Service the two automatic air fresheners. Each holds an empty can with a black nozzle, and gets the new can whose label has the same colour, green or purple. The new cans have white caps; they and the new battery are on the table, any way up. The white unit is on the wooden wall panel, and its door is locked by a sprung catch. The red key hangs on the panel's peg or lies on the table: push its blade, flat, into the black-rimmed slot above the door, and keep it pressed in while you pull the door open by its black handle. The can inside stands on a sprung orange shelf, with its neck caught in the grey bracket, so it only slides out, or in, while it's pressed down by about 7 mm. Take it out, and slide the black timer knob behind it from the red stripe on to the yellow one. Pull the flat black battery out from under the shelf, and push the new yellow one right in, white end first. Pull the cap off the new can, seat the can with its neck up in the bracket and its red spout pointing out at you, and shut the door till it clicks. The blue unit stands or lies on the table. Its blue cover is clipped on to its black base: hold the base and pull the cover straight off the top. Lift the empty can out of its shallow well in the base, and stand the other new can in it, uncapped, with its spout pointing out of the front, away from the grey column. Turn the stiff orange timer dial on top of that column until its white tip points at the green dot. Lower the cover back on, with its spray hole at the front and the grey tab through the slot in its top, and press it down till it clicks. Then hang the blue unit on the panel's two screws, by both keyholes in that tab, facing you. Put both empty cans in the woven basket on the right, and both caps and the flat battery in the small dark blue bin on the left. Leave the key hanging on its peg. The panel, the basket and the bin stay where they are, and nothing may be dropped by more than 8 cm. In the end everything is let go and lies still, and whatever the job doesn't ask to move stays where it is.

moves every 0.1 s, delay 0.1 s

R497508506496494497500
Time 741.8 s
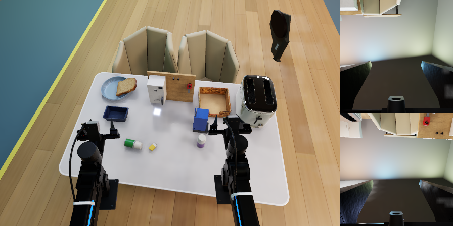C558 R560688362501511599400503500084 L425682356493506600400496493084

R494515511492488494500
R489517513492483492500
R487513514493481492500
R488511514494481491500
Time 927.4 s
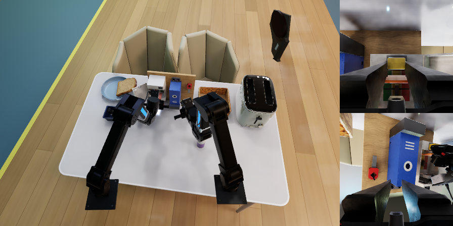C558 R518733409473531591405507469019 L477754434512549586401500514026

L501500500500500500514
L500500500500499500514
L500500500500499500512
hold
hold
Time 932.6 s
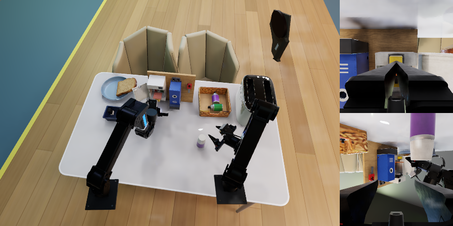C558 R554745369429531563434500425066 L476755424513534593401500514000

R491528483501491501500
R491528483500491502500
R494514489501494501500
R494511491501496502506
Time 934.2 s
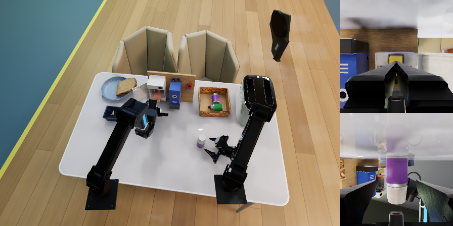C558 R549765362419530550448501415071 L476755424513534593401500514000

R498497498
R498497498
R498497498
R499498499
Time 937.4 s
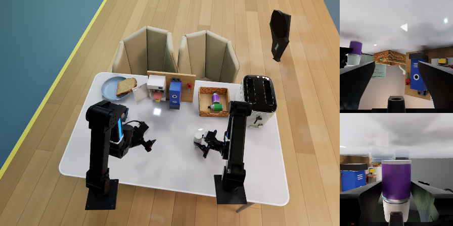C558 R532761367414530542456500410047 L472743365560561552432505573071

R471500503501491497490 L500501498
R463499503501488496490
R463499503501488496490
R464501503501489496490
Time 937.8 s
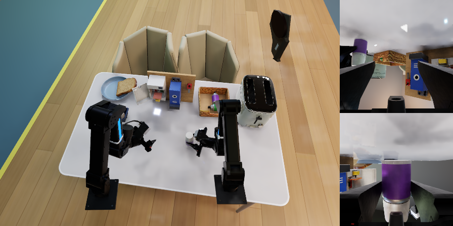C558 R518761368410534528470501404047 L472743364560561551432505573071

R465501503501489496490
R464500503501488496490
R463500503502488497490
R464500502502488497490
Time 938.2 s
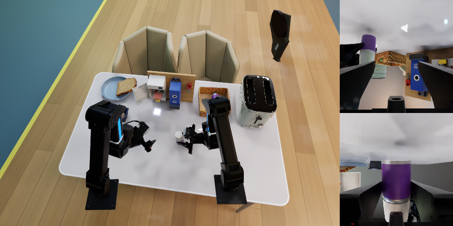C558 R506761368409538515484502401047 L472743364560561551432505573071

R464500502501488496490
R464499503501488496490
R467500503502489497490
R479500501501493498490
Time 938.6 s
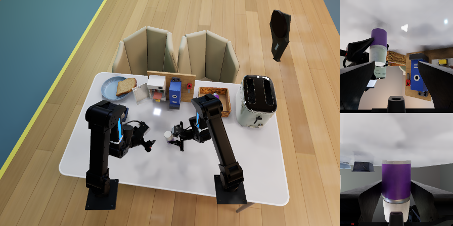C558 R490762369410543499503503400047 L472743364560561551432505573071

R482499502501494498490
R482498504502494499490
R481498504503494499490
R485498502502495499490
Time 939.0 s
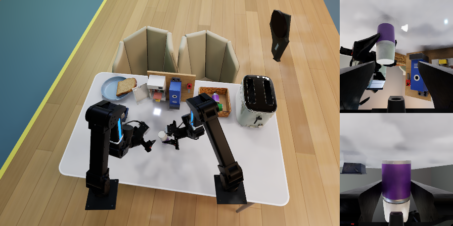C558 R485762369411545493509502400047 L472743364560561551432505573071

R488498503502496500490
R489497504502497500490
R490497504502497500490
R490498503502497500490
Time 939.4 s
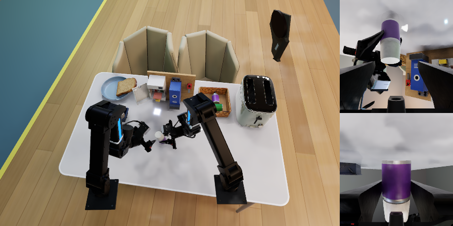C558 R481762369412547489514502401047 L472743364560561551432505573071

R490497504502497501490
R491497504502497501490
R494498503
R496498502
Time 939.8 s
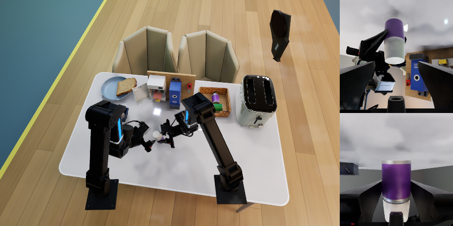C558 R478762370413547486517503401047 L472743364560561551432505573071

R497498502
R497498502
R497498502
R498498502
R498499502
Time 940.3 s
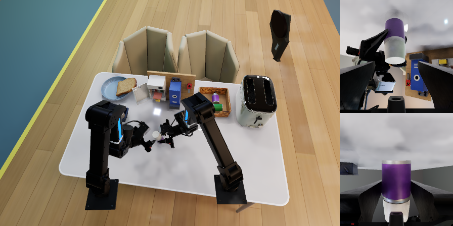C558 R478762370413547486518503402047 L472743364560561551432505573071

R499499501
hold
hold
hold
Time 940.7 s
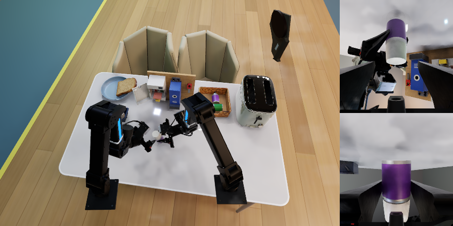C558 R477762371413547486518505402047 L472743364560561551432505573071

L507506506
L513512511
L515516514
L515516515500499499500
L509511511
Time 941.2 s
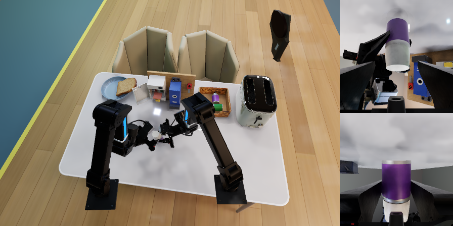C558 R477762370413547486518504402047 L478748368561561550434506575071

L504506507
L500502504500498500460
L499501502500498500460
L499501501500499501460
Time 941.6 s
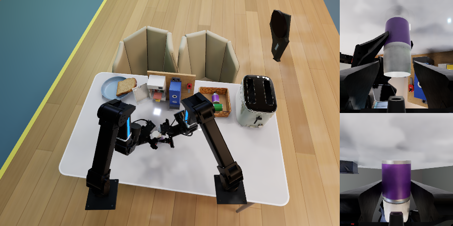C558 R478762370413547486518504402047 L479750370561561551433506574043

L500501501500499500460
L499501501500499500460
L499501501500499500460
L498496500
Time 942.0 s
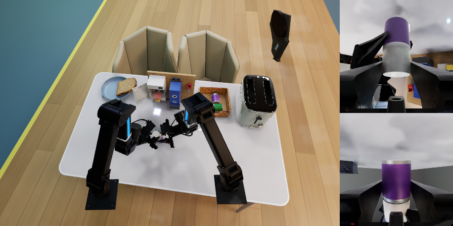C558 R478762370413547486518504402047 L479750370561561550433506574043

L497492500
L497488500
R501502502 L498485500
R502504504500502497490 L497476501
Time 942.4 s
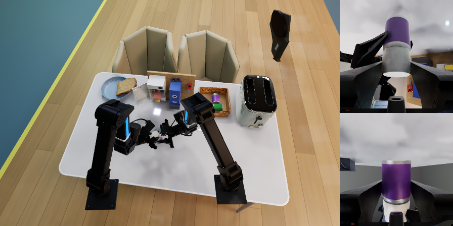C558 R476760369411543483521504402047 L478747369560563550432507573043

R503506505501503496490 L496468501
L488476506497505502490
R498497498 L480486512493509506490
R498497498 L472497515492508507490
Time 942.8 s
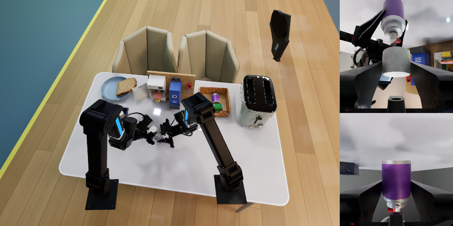C558 R478762371413548487517505402047 L475737372561562549434505575043

R499498498 L470505512493506507490
R499498498 L472507510494505506490
R499499498 L472506513496504505490
L471507514496503504490
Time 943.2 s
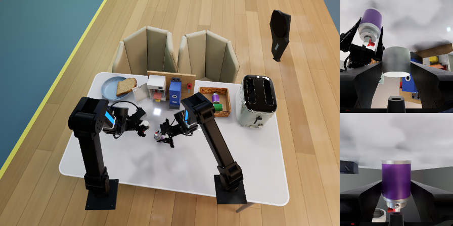C558 R477762371413547486518505402047 L462738380557571541437505578043

L469507514496502504490
L470507515497502504490
L470507515497503504490
L470507515497502504490
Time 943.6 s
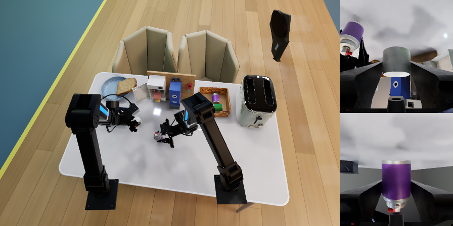C558 R477762370413547486518505402047 L450740388552576539437503578043

L481505508497502502490
L481505508497502502490
L476506512497502503490
L468506516497501504490
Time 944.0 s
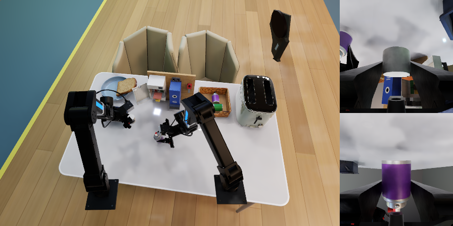C558 R477762370413547486518505402047 L441742394549579536438502578043

L479505509497501503490
L480506508497501503490
L476507512497501503490
L468507516497500504490
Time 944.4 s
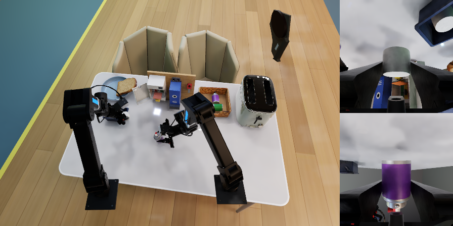C558 R477762370413547486518505402047 L431744399545583534438501579043

L478505509497500503490
L480506508497501503490
L475507512496501503490
L468508515496500504490
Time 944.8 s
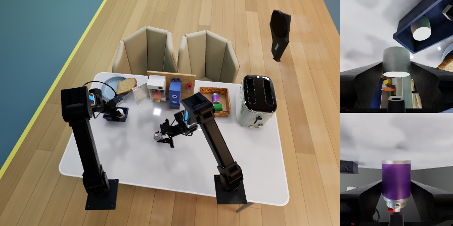C558 R477762370413547486518505402047 L423746405541585533438500578043

L478505507497500502490
L481506506497501502490
L476507512496501503490
L469508516496501504490
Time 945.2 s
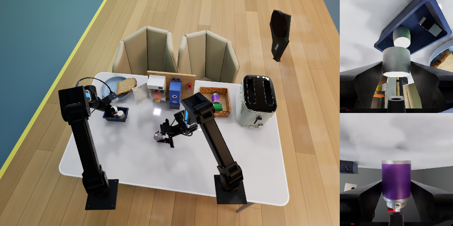C558 R477762370413547486518505402047 L412748412536588531438498578043

L478506506497500502490
L486513501496500502490
L488520504495500503490
L493527502494501504490
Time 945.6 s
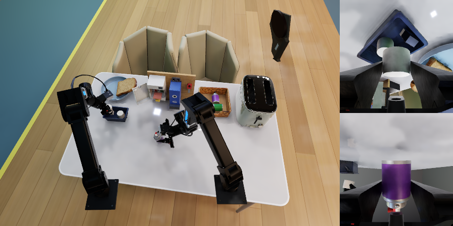C558 R477762370413547486518505402047 L404751415531590529437497578043

L498529498494501504490
L502524497495501503490
L502518498497500502490
L499517495496499502490
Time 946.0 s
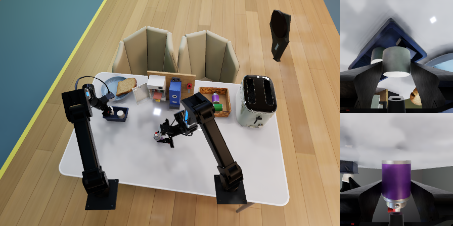C558 R477762370413547486518505402047 L404758417528592526438496579043

L498517492496499502490
L496516489495498502514
L495515488494498502512
L495515488494498502509
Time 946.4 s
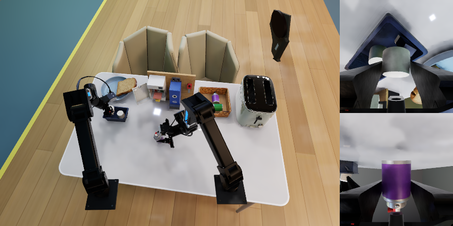C558 R477762370413547486518505402047 L403762417525593525438496579054

L500506493497500499500
L500504495
L500503495
L500493496500500498500
